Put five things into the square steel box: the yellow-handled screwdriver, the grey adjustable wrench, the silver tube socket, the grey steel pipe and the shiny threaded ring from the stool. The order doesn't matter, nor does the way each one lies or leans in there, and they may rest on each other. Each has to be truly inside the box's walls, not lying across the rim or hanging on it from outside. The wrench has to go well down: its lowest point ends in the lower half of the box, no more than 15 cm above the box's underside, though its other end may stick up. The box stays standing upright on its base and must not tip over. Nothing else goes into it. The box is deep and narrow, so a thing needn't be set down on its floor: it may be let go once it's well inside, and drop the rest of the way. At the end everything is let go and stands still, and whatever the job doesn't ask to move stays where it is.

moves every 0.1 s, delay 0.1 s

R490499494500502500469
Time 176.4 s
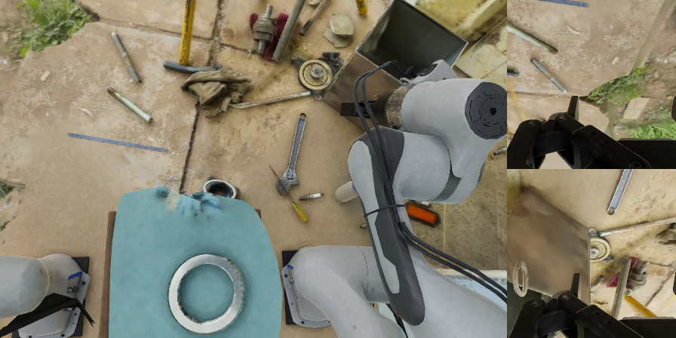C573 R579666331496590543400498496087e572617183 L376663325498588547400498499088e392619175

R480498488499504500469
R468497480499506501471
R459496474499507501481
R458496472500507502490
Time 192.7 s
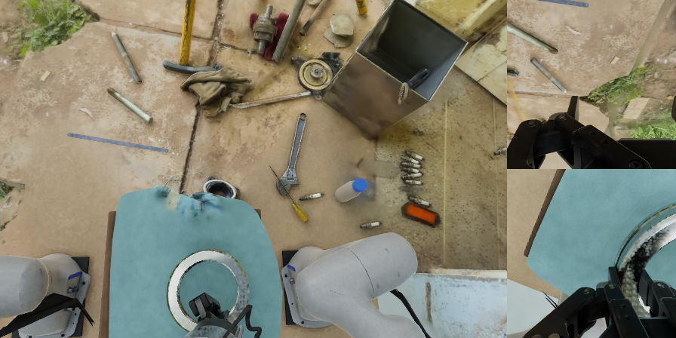C573 R507654225515598511449498586023e587640169 L376663325498588547400498499088e392619175

R544459530505521501490
R542463528505520500490
R538469525504518500490
R527477517503514499490
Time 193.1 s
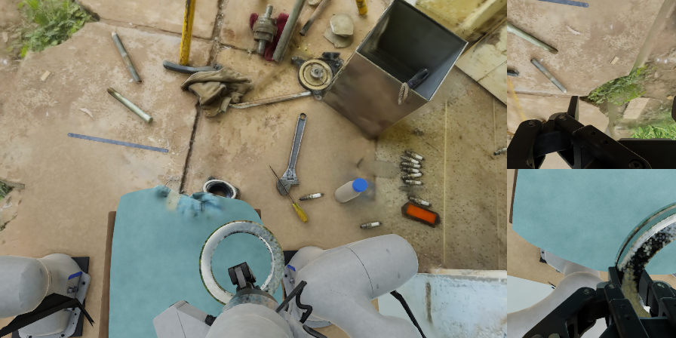C573 R519644235514598512465493593023e586639170 L376663325498588547400498499088e392619175

R526481519503512499490
R527483522503512499490
R531482528503513499490e487494501
R526486523502511499490e488495501
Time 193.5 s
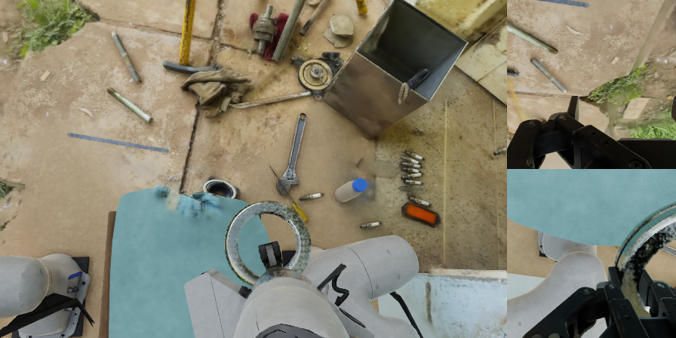C573 R527640242515598514476490597023e585638170 L376663325498588547400498499088e392619175

R526490527501509499490
R526493531501508498490
R529494536501507498490
R522494533501506498490
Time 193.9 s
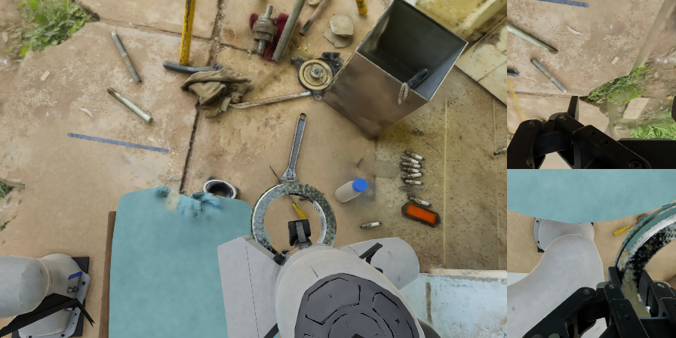C573 R535637249515598513486489598023e583637170 L376663325498588547400498499088e392619175

R520495537500504499490
R520496540500504498490
R523496546500504498490
R518497539500503498490
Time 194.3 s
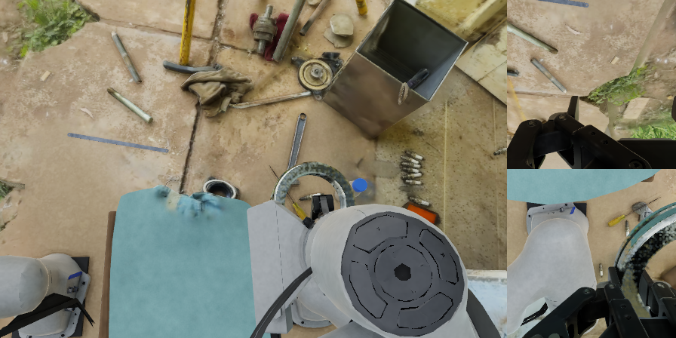C573 R543636258516598512492489599023e582635171 L376663325498588547400498499088e392619175

R518498540e489479511
R519499541499502498490e488479512
R522499545
R517499538
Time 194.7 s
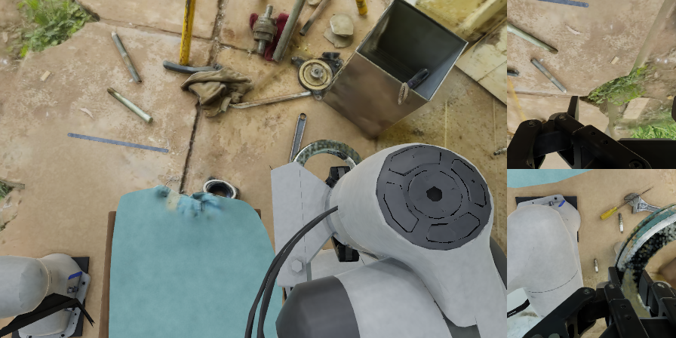C573 R549637268515598510495491599023e580631173 L376663325498588547400498499088e392619175

R518500539500501498490
R518501541499501498490
R521501544
R517500538
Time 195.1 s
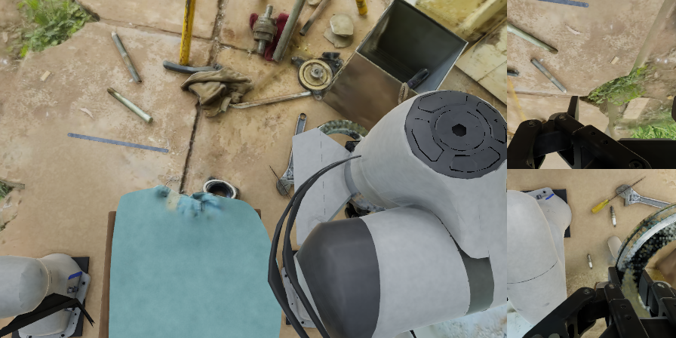C573 R556638278515599508498492600023e579627176 L376663325498588547400498499088e392619175

R517501539499500498490
R518502540
R521503543
R516502536
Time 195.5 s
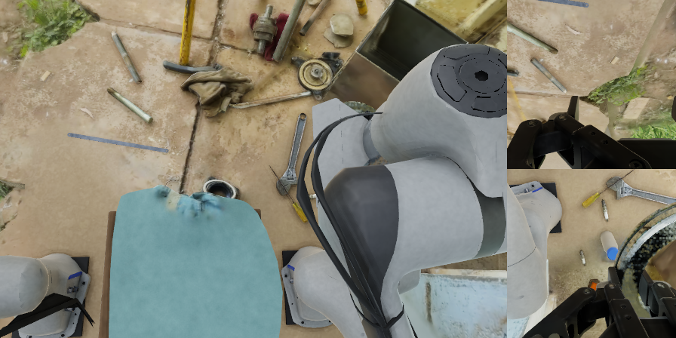C573 R563640288514599507500493600023e578621180 L376663325498588547400498499088e392619175

R517503537499498498490e491478520
R518503538e491476523
R521503542499498498490
R517502535
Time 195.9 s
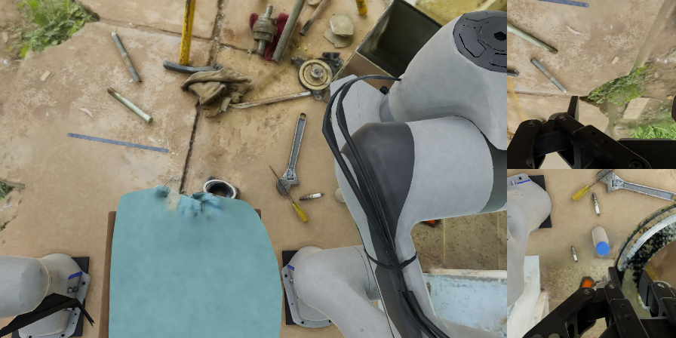C573 R570642298513599506500494600023e577616184 L376663325498588547400498499088e392619175

R517502536499498498490
R517502538499497498490
R519501542500497498490
R514498536500497498490
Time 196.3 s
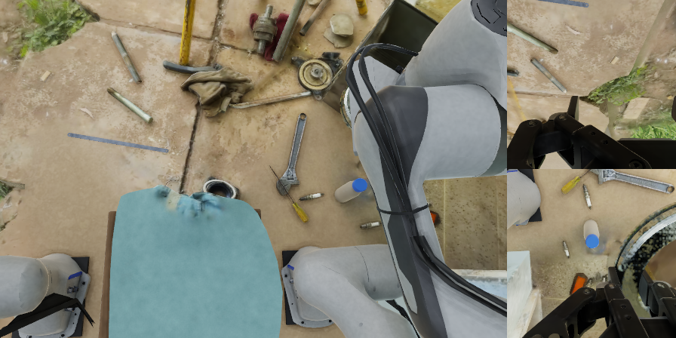C573 R577645307513599504501496600023e576610190 L376663325498588547400498499088e392619175

R515498537499497498490
R516499539499496498490
R519500543499496499490
R513498537499496499490
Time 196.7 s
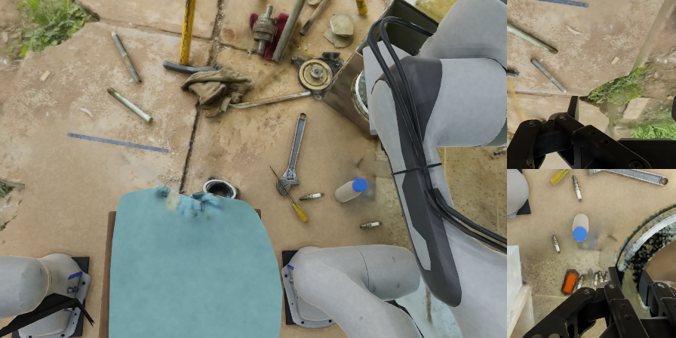C573 R585648316512599503500497600023e576605197 L376663325498588547400498499088e392619175

R514499538499496498490
R514500540499496498490
R517501544499495498490
R511500537499496498490
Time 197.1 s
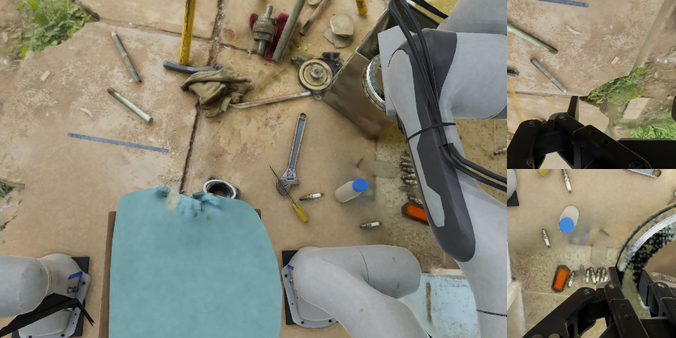C573 R593651324511599502499498600023e576601205 L376663325498588547400498499088e392619175

R512501539499496498490
R513502540499495499490
R516504544499495499490
R510502538499495499490
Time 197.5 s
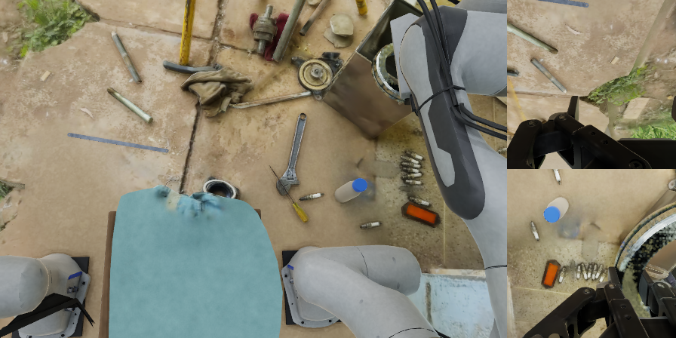C573 R600654333510600501498499600023e577597214 L376663325498588547400498499088e392619175

R511504539498495498490
R511505541498495498490
R513507544499494499490
R507505539499495499490
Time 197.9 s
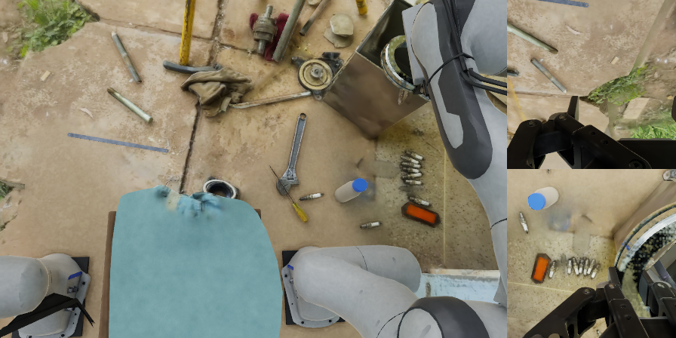C573 R608657341509600500497501600023e578594224 L376663325498588547400498499088e392619175

R507508539499495499490
R506510540498494499490
R507513544498494500490
R502510538499494500490
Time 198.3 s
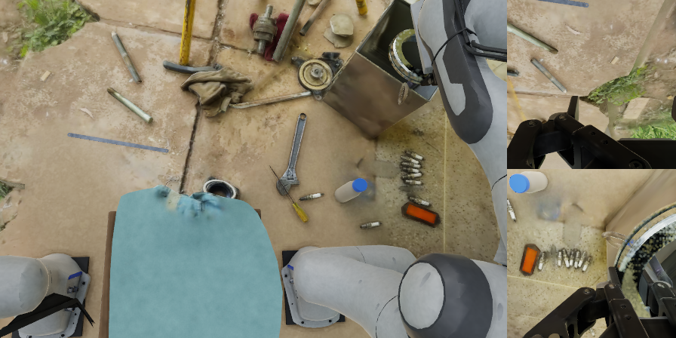C573 R616662349510599498495502600023e578592234 L376663325498588547400498499088e392619175

R501515539499494501490
R499519540499494502490
R499523542499494503490
R494518537499494503490
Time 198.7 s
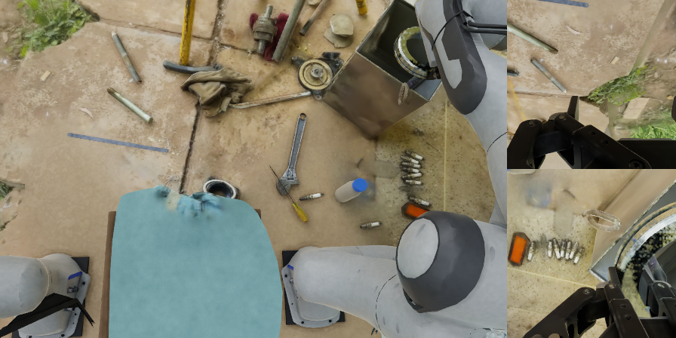C573 R624668357512599497492504600023e579592245 L376663325498588547400498499088e392619175

R492523535499494503490
R491528534499494503490
R490533535499493503490
R487527530499494503490
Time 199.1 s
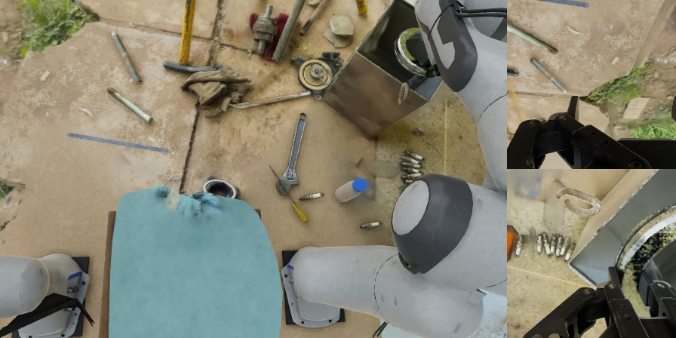C573 R629676363512599495489506599023e579593255 L376663325498588547400498499088e392619175

R485531528499494503490
R483534527500494503490
R482539527500493503490
R480532523500494503490
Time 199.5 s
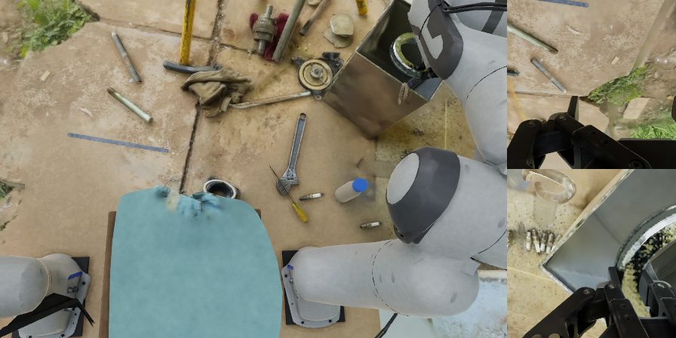C573 R633686368512599494485508599023e579594263 L376663325498588547400498499088e392619175

R478533520500495504490
R476531517500495504490
R475529516501495504490
R474527514501495504490
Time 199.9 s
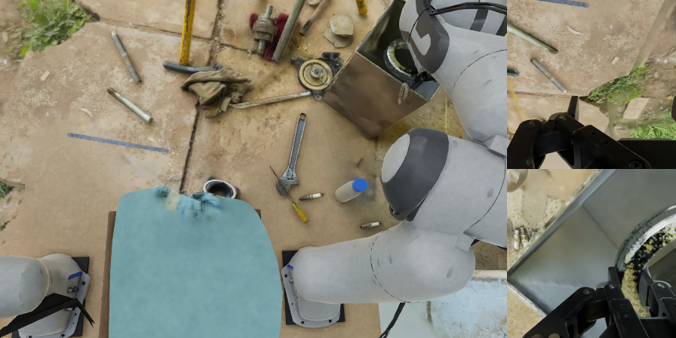C573 R635696371513599493482509598023e579596270 L376663325498588547400498499088e392619175

R472523512501496504490
R471519510501496504490
R470516509501496504490
R470513508501497504490
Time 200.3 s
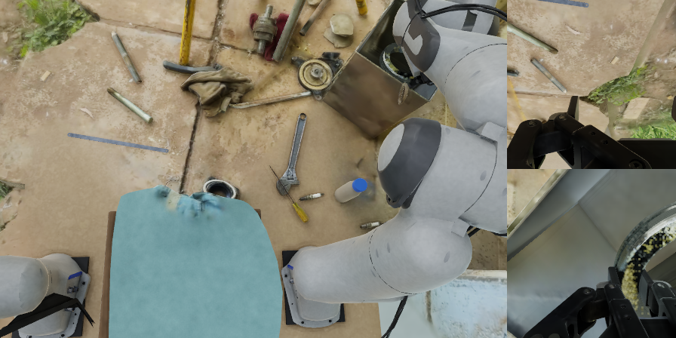C573 R635703373513599493481510598023e579598274 L376663325498588547400498499088e392619175

R469512508501497504490
R469512508501497504490
R469513508501497504490
R469513507501497504490
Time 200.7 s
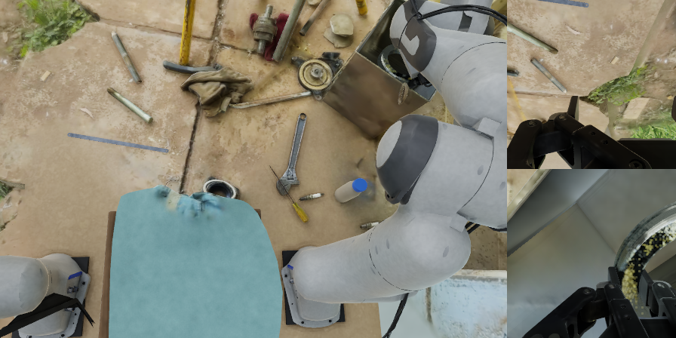C573 R635705374514599493480510597023e579599276 L376663325498588547400498499088e392619175

R469512506501497504534
R470510506501497504534
R470508505501498504533
R468512499498498505525
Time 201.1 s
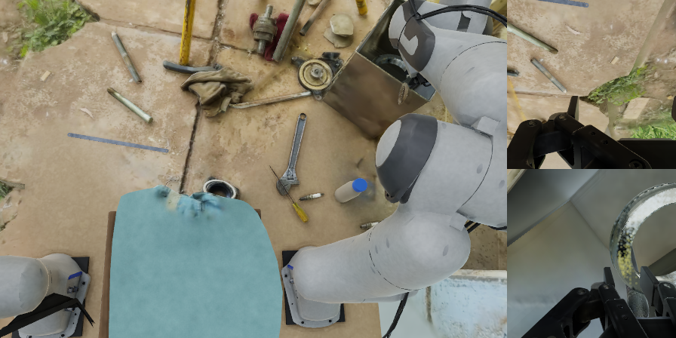C573 R636704376515599496479507597036e579599276 L376663325498588547400498499088e392619175

R466519495497498505516
R466524494496498506508
R468524493495498505500
R477518494496499503500
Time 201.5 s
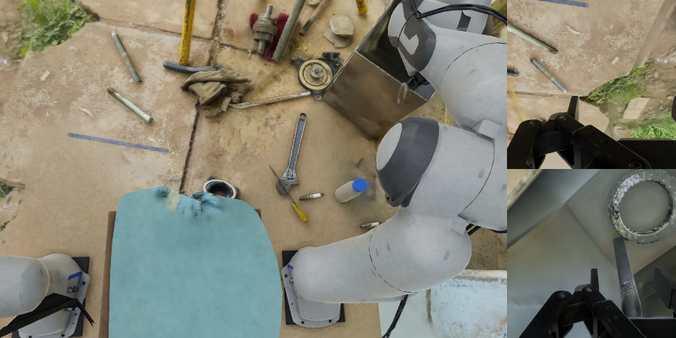C573 R632705376512599496478506597056e579598275 L376663325498588547400498499088e392619175

R488510496497499502500
R496503498
hold
R502497499
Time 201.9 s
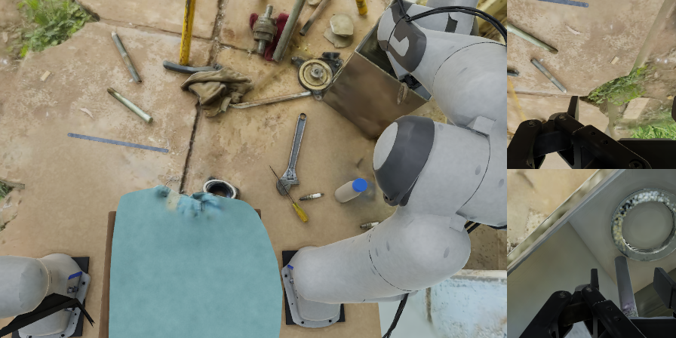C573 R627709375510599494476508597056e578599276 L376663325498588547400498499088e392619175

R502497500
R502497500
R503497501
R503497501
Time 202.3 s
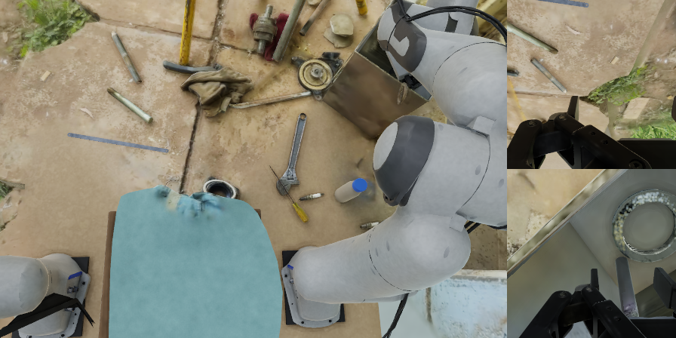C573 R627709375510599493476509597056e579599276 L376663325498588547400498499088e392619175

R502498501
hold
hold
hold
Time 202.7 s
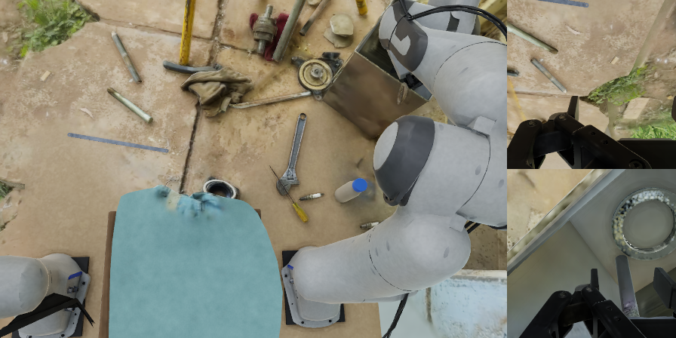C573 R628708375510599493477509597056e579599276 L376663325498588547400498499088e392619175

hold
R497490503500496500500
R494480506501492500500
R487463509501485500500
R479450510501480500500
R469441508502476499500
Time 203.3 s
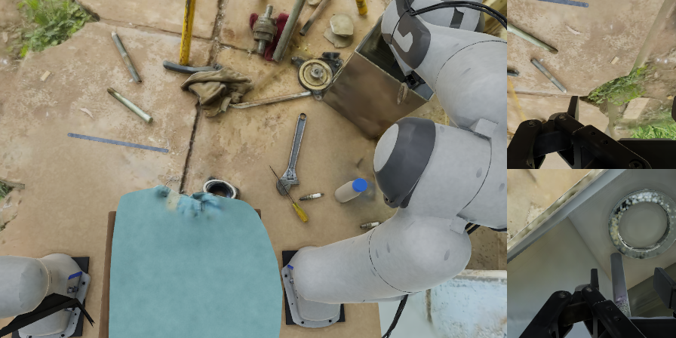C573 R626703377510599495468508595056e578598274 L376663325498588547400498499088e392619175

R463438504502474498500
R458443499502473497500
R455448495502472496500
R455461492502474496500
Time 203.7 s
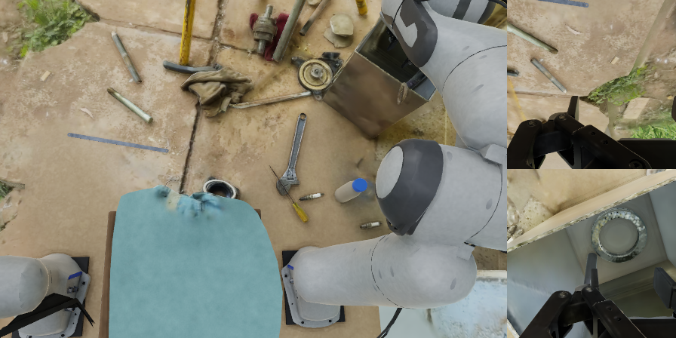C573 R615685380509600500446505584056e577595266 L376663325498588547400498499088e392619175

R456472491502476496500
R461483490502480496500
R460493489502481496500
R459498489502481496500
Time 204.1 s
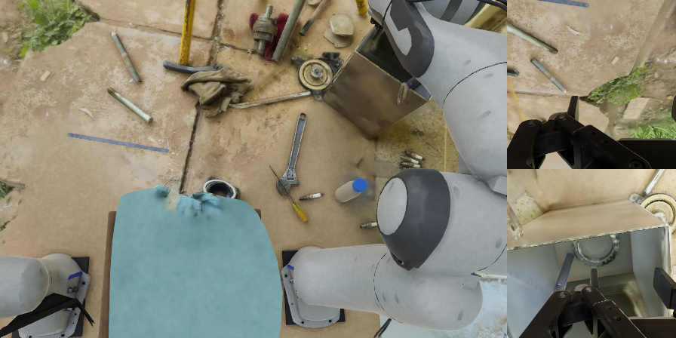C573 R601674379508600505428503569056e575593258 L376663325498588547400498499088e392619175

R457501490502481496500
R456505491503481495500
R456509493504482495500
R456512495505482496500
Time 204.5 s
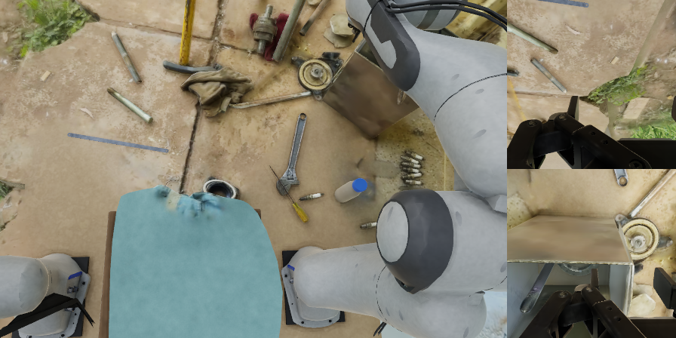C573 R587674376507600506417503555056e574592253 L376663325498588547400498499088e392619175

R468511496505487496500
R469512497505487496500
R467514497505486496500
R462516498505485496500
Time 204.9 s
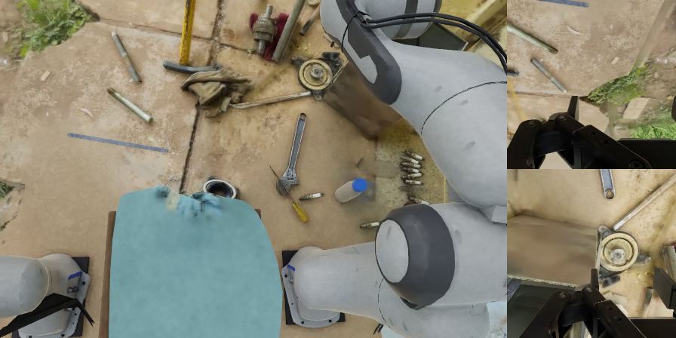C573 R574676375506599508410502544056e573592251 L376663325498588547400498499088e392619175

R470514498505488496500
R469515498505488497500
R467516498506487497500
R462518498506486497500
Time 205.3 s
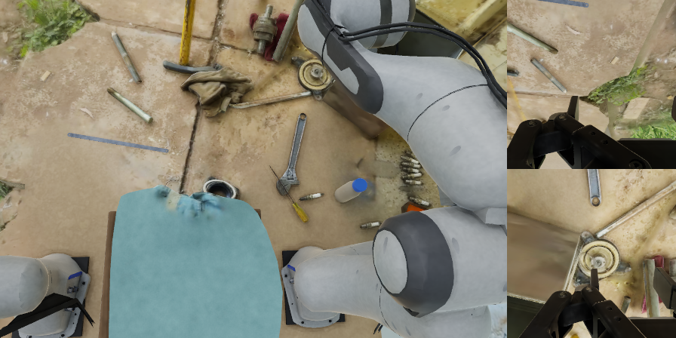C573 R563680374506599510405502533056e572592250 L376663325498588547400498499088e392619175

R469515498505489497500
R468516498505489498500
R467517499505488498500
R462521500506486498500
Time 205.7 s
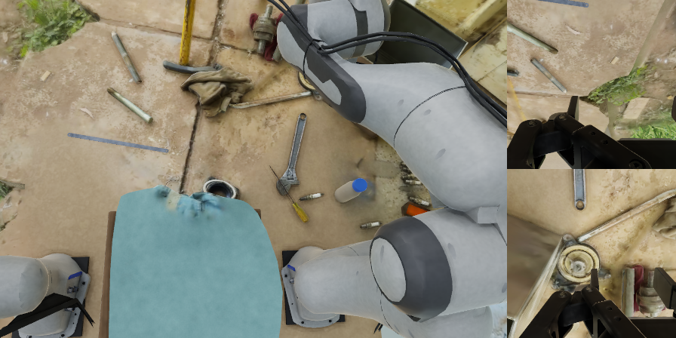C573 R553684373505599513402502522056e571592250 L376663325498588547400498499088e392619175

R469518500505489498500
R467520500505489498500
R465521501505488498500
R460524502505487499500
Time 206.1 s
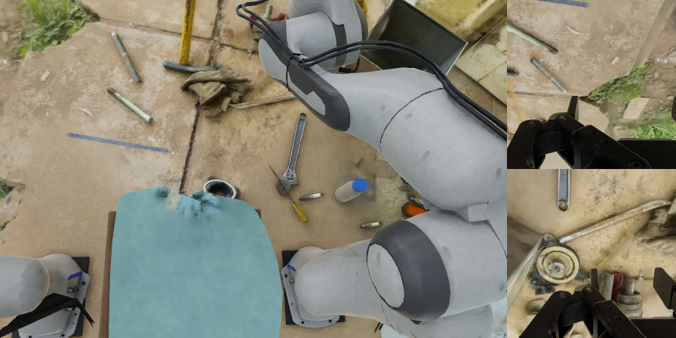C573 R543689372503599515401501512056e570592250 L376663325498588547400498499088e392619175

R468520502504489499500
R466521502504489499500
R464522502504488499500
R458524502505487500500
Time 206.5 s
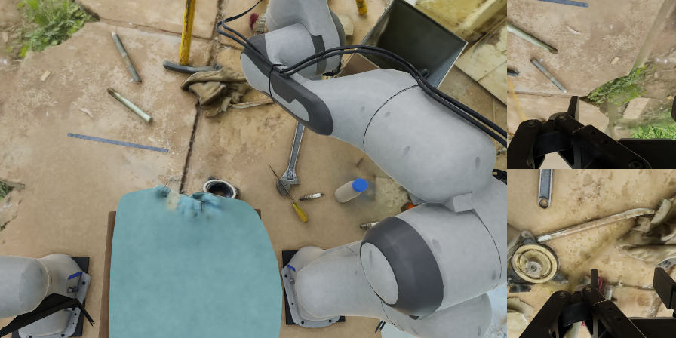C573 R532694372502599517400502501056e568592253 L376663325498588547400498499088e392619175

R466521502504490500500
R465522501504489500500
R463523501504488500500
R458525501505487500500
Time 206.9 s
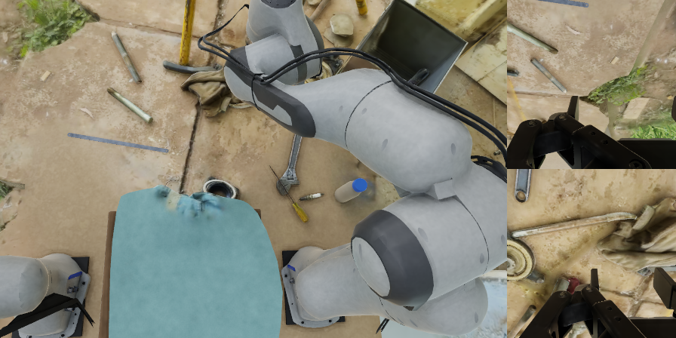C573 R522699371500598518400501491056e565593256 L376663325498588547400498499088e392619175

R466521501504490500500
R465522500504489500500
R463522501504488500500
R458524502505487501500
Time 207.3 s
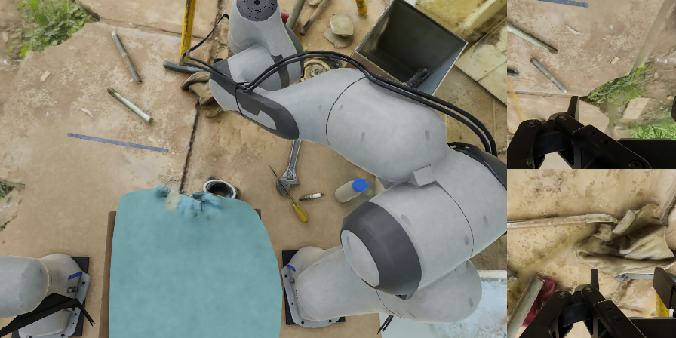C573 R511705370497598519402501481056e562594260 L376663325498588547400498499088e392619175

R465520502504490501500
R464521503504489501500
R461521504504488500500
R456523504505487501500
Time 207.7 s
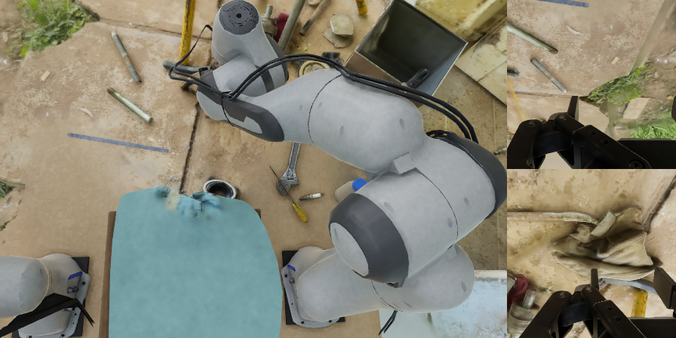C573 R502711369494598520404500471056e559595264 L376663325498588547400498499088e392619175

R463519504504489500500
R462521505504489500500
R460521505505488500500
R455523505505487501500
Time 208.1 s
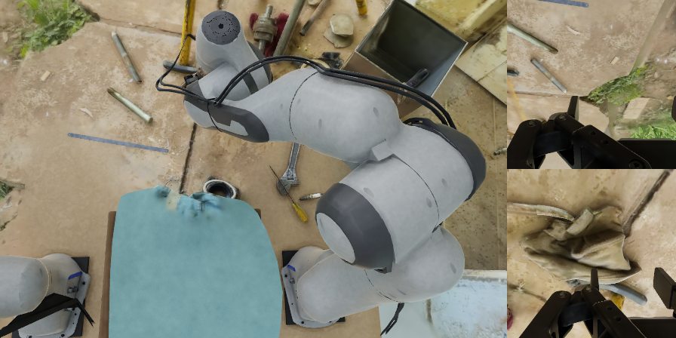C573 R491716368491597521407500462056e555597269 L376663325498588547400498499088e392619175

R462520505504489501500
R461521504504489501500
R459522505504488501500
R454524504505487501500
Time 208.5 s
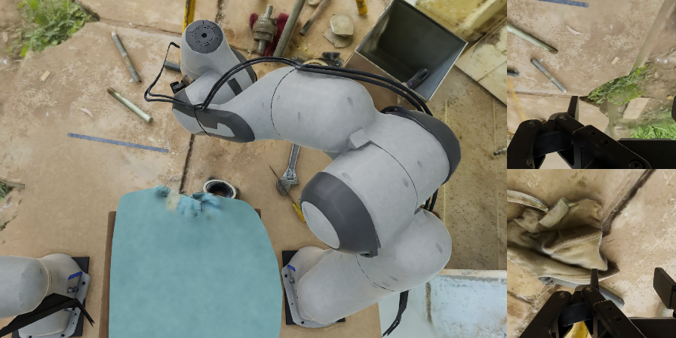C573 R481722367489597521411500453056e551600274 L376663325498588547400498499088e392619175

R461520504504489501500
R460522503504489502500
R458522503504488502500
R454524503505486502500
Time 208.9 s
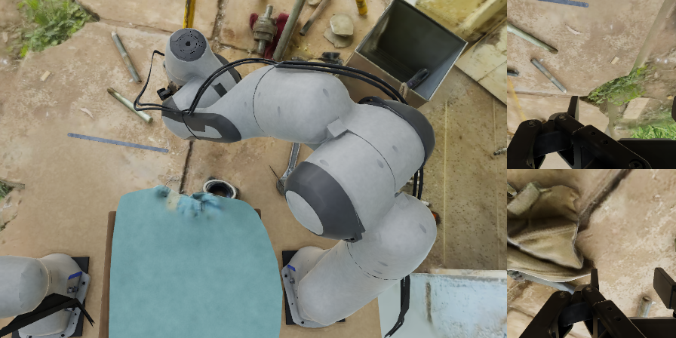C573 R471728366486597521416499445056e546604279 L376663325498588547400498499088e392619175

R461520503504489502500
R459522502504489502500
R457523502504488502500
R452525502504486503500
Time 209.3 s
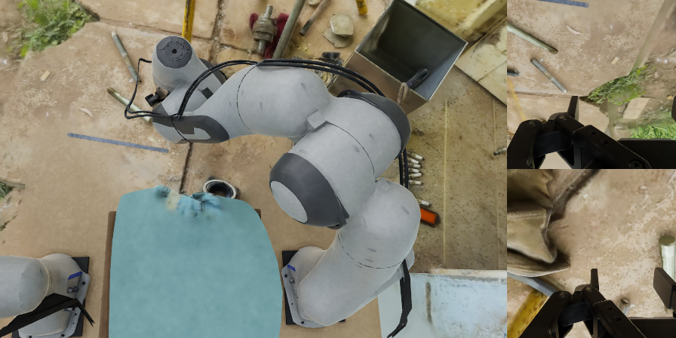C573 R461733366483596521422499437056e542609283 L376663325498588547400498499088e392619175

R459521501504489503500
R459521502503489503500
R462520502504489502500
R462518502504489502500
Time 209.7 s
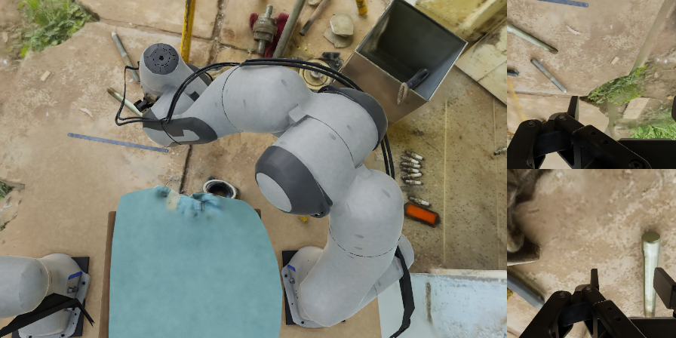C573 R450740365479596519429499429056e537615288 L376663325498588547400498499088e392619175

R465517501504491502500
R470514500503492503500
R474512501503493503500
R478510501503494503500
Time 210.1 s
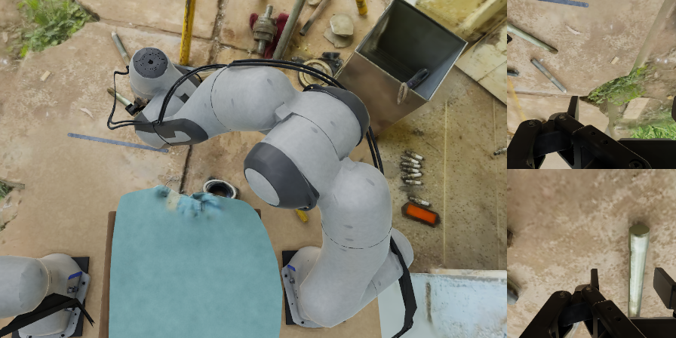C573 R444743364477596519434499425056e534619291 L376663325498588547400498499088e392619175

R480508501503494502500
R481508500503495502500
R481507499503495502500
R482508499503495502500
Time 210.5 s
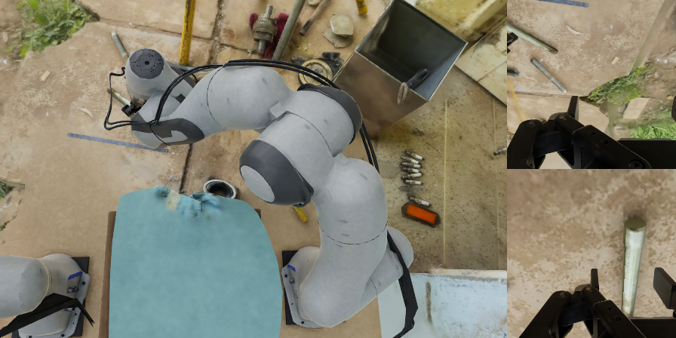C573 R440745365476595518436499423056e532621292 L376663325498588547400498499088e392619175

R482508498503495502500
R485506499503496502500
R488505499502496502500
R490503499502497502500
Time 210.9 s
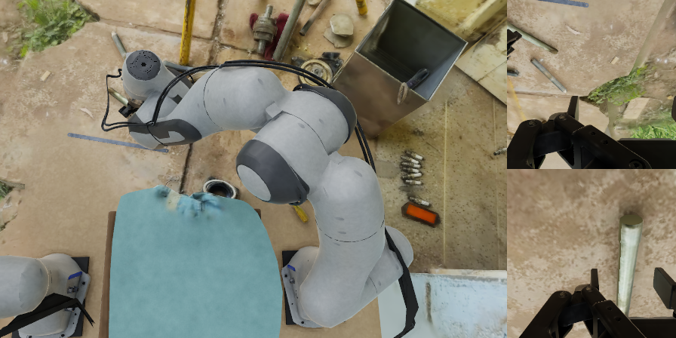C573 R438746364476595518438499422056e531623293 L376663325498588547400498499088e392619175

R491503499502497502500
R492502498502497502500
R492502498502497502500
R493502498502498502500
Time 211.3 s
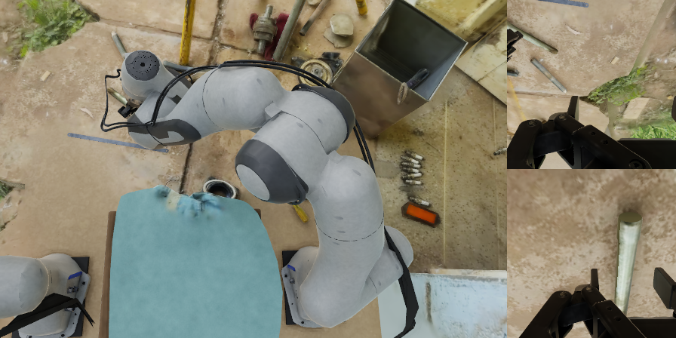C573 R437746364475595518439499421056e531624294 L376663325498588547400498499088e392619175

R496502500
hold
hold
hold
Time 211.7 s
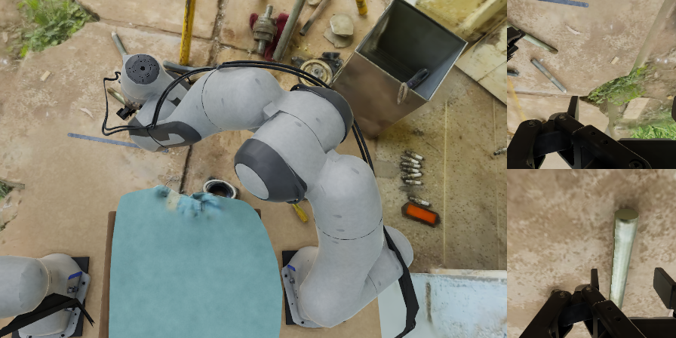C573 R435747364473594519441500419056e531624294 L376663325498588547400498499088e392619175

hold
hold
hold
hold
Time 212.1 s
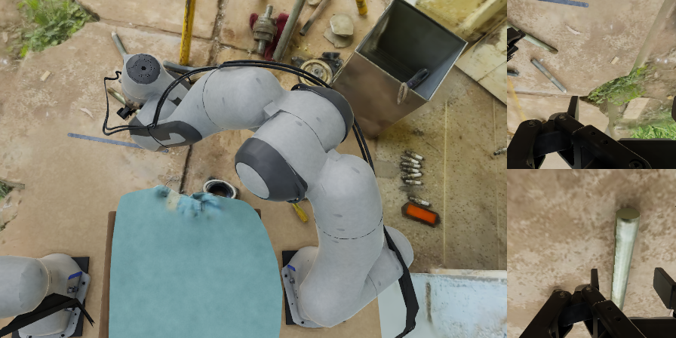C573 R435747364473594519440499420056e531624294 L376663325498588547400498499088e392619175

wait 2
R499507499
R497514500
R497520500
R496524500
